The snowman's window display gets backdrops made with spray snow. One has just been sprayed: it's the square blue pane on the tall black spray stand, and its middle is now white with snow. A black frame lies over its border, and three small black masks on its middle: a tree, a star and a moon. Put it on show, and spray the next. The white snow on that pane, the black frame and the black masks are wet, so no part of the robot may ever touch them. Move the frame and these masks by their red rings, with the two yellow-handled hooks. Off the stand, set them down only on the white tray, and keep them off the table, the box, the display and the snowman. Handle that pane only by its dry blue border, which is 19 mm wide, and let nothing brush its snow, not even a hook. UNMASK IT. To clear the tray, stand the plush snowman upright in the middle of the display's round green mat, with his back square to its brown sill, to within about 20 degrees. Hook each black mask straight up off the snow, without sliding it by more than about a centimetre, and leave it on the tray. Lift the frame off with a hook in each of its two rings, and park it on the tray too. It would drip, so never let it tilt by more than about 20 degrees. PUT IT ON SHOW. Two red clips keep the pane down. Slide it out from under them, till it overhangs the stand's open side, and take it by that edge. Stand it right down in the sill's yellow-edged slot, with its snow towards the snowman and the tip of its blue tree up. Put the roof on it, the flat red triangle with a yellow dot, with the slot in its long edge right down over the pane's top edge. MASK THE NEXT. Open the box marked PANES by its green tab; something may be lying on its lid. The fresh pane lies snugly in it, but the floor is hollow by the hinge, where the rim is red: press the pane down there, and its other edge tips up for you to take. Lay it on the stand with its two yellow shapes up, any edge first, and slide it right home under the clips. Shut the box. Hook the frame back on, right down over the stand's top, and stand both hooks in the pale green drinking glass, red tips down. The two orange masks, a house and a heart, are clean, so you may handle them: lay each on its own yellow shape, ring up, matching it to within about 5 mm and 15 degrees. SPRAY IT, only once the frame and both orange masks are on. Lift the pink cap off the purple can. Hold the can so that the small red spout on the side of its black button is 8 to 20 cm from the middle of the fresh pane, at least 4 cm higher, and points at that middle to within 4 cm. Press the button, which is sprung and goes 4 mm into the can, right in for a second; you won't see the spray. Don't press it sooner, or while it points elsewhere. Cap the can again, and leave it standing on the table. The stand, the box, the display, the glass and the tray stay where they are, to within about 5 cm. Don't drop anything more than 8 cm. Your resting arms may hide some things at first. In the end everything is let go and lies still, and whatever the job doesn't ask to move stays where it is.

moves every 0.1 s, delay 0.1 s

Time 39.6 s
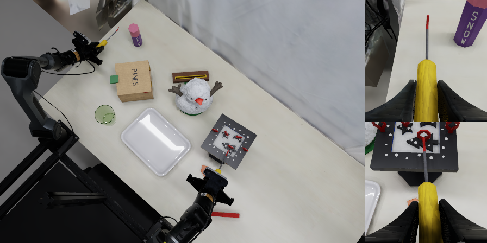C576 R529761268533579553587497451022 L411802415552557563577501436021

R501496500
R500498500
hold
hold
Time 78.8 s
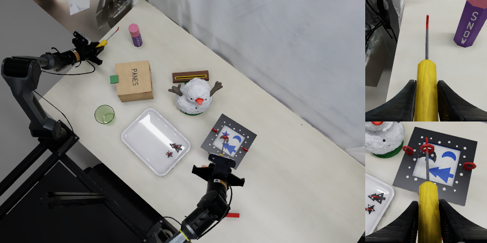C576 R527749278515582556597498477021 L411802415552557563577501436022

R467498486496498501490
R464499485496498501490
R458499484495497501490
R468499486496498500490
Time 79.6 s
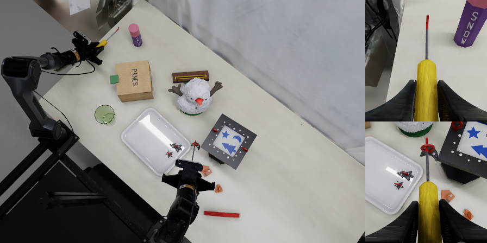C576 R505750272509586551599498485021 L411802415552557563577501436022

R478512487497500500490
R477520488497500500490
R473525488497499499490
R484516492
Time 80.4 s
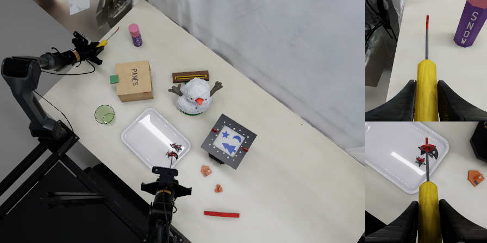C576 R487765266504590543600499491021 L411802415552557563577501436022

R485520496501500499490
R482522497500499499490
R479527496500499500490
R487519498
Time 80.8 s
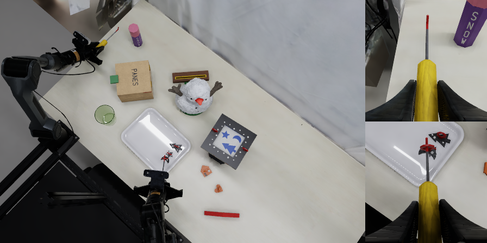C576 R478774263503591542600500494021 L411802415552557563577501436022

R492519503494501500490
R495521507489501500490
R497517507490500500490
R499512510491500501490
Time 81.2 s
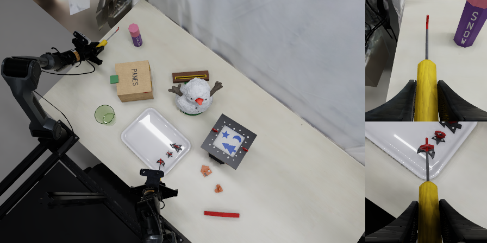C576 R476782263503594533600499494021 L411802415552557563577501436022

R500509512492500501490
R501506512494500500490
R502505509496500500490
R502505508
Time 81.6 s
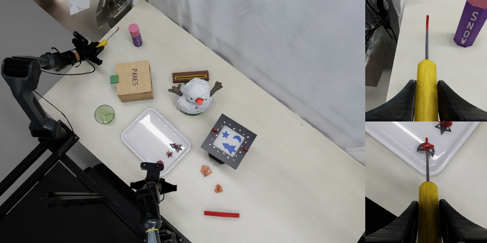C576 R475787265502598522600499494021 L411802415552557563577501436022

R502505507499501500490
R502505507
R502505505500501500490
R502506504
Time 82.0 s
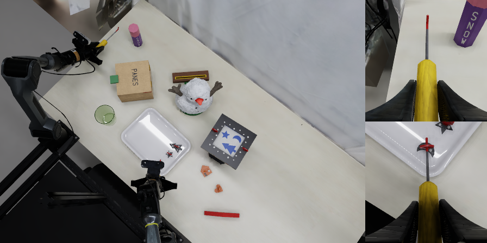C576 R475789266502598520600499494021 L411802415552557563577501436022

R503506503499500500490
R503505501
R503503500
R503501500
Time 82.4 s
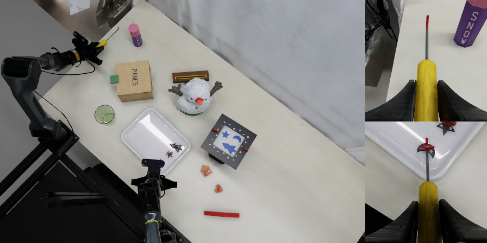C576 R475790267501598520600500495021 L411802415552557563577501436022

R503501500
R503501500
R502500500
hold
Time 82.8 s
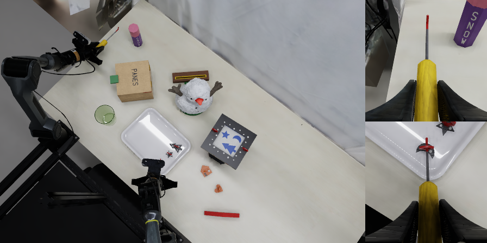C576 R475791267501598520600500494021 L411802415552557563577501436022

hold
R500500495
R499500490
R498500484
R498498481
R498496479
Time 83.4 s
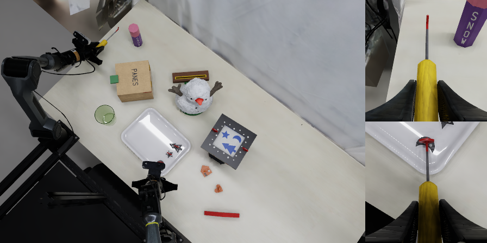C576 R475791264501598519600500494021 L411802415552557563577501436022

R499494478
R500495483
R500485485
R500475485501500499490
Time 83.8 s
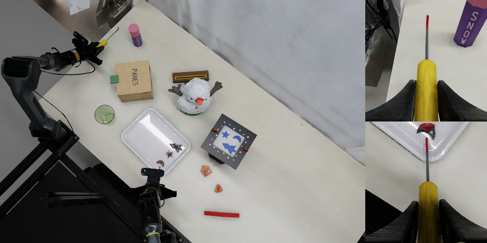C576 R475790259501598520600501494021 L411802415552557563577501436022

R500478489
R501485495
R501491500
R500493502
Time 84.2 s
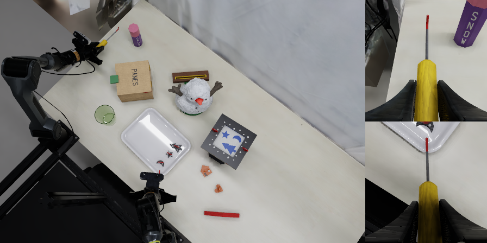C576 R475786255501598519600500493022 L411802415552557563577501436022

R500493501
R500493501
R500495501
R500497501
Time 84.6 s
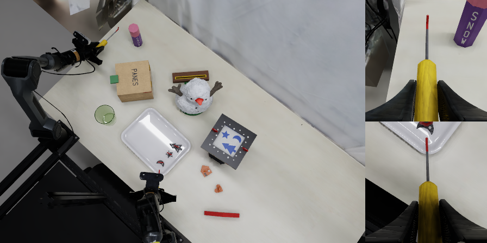C576 R475785255501598520600500494022 L411802415552557563577501436022

hold
hold
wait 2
R513494502503502499490 L507490491500499504490
R526487505506505499490 L513479483500499508490
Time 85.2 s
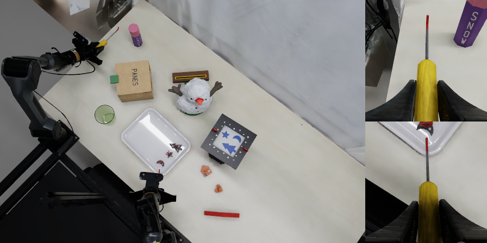C576 R475784256502598521600500493022 L411801415551558564577502436022

R536483506508507498490 L518473476500499510490
R528487505506504498490 L513482479498499508490
R527486504506504498490 L512485478497498506490
R530483505507505498490 L513484475497497505490
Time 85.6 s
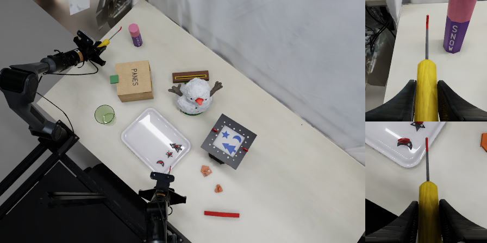C576 R485779257506596528599498486022 L416792410546560565576510436022

R535480505508507498490 L517480470498497506490
R524485504506504499490 L512486477498498504490
R525485504506504498490 L513488477497497502490
R529483504507505498490 L517487475496497501490
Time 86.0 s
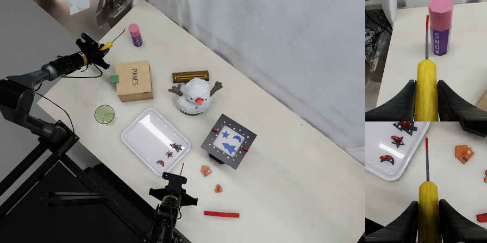C576 R495774259511593535598497479022 L422785403542563565577514437022

R535480504508507497490 L522484470496497501490
R525485504507504497490 L515489478497497500490
R526484505508504497490 L517489480496498498490
R531481505509505496490 L522487478495498497490
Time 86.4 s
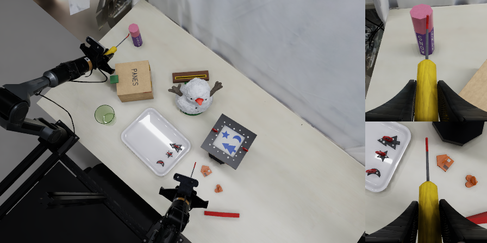C576 R506769258516591539596495472022 L428780394541565564578512438022

R537477507511507495490 L528483474495499496490
R528482507509505496490 L520487481496499497490
R529483507509505496490 L520489480495500497490
R534483506509505496490 L524490477494501496490
